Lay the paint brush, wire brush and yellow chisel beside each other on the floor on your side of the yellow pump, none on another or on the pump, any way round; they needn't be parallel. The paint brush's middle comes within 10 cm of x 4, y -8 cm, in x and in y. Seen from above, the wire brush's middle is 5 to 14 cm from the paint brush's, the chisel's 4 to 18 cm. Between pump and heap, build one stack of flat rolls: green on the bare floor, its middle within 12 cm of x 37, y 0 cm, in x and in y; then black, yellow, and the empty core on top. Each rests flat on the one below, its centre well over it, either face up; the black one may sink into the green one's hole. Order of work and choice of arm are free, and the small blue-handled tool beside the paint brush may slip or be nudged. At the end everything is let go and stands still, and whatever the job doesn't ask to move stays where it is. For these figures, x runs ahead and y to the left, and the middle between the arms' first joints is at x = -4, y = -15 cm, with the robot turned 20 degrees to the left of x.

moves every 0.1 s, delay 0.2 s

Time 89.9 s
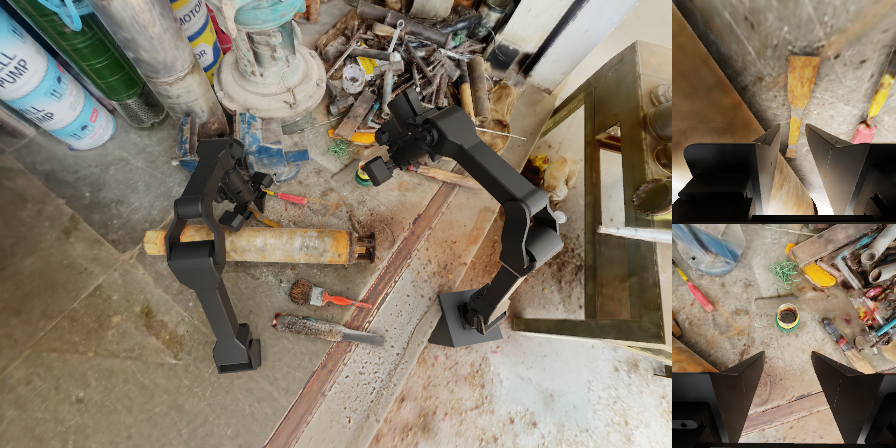C569 R536651350479594526582503557054 L448684326517597480538512592029

L500509501
L500509501498500501500
L500509501
L500509501
L500509501
L500509501
L500509501
L500509501
L500509501
L500509501
L500509501
L500509501
L500509501
L500510501
L500510501
L500509501497499499500
L500509501496499497500
L501509501495499496500
L501509501495499494500
L501509500494499493500
L501509500493498492500
L501509500493498492500
L501509500493498492500
L501509500493498492500
L501509500493498492500
L501509500493498492500
L501509500493498492500
L501509500493498492500
L501509500493498492500
L501509500493498492500
L501509500493498492500
L501509500493498492500
L501509500493498492500
L501509500493498492500
L501509500493498492500
L501509500493498492500
L512499496493502496500
L531482486493508505500
L541473480493511509500
L533480484495509507500
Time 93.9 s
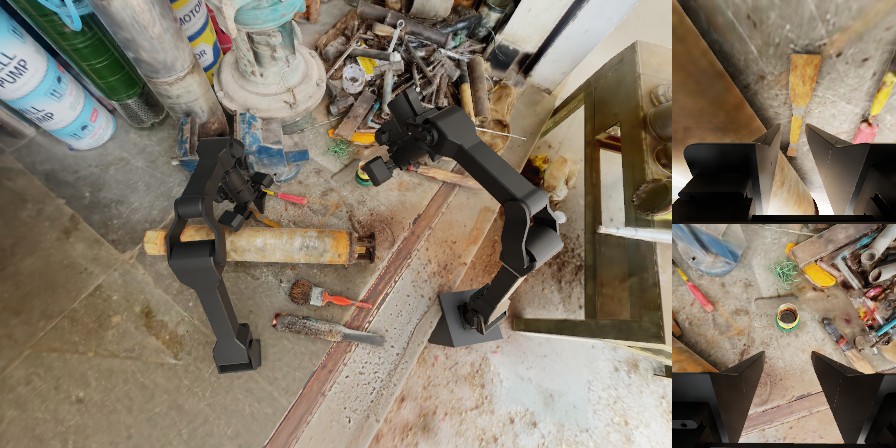C569 R536651350479594526582503557054 L449683325516596478538514591029

L507493495
L496499501
hold
hold
